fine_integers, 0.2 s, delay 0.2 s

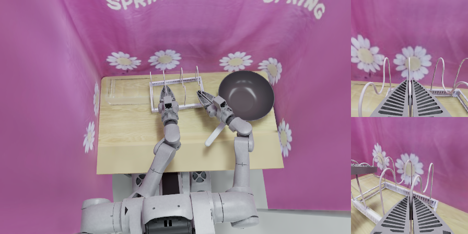R 577 -195 146, 80 50 -33, 54 -84 1, 4. L 607 -18 179, 95 4 -32, 5 -100 1, 5. Camera 13 -29 1327, 35 -2 -94, -9 -100 -1
57738,-19511,14646,-22387,-6662,-15909,364,60729,-1837,17884,-25384,-651,-18165,528

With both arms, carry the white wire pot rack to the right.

57460,-19585,14417,-22342,-6641,-15959,2790,60331,-1893,17288,-25366,-570,-18049,2758
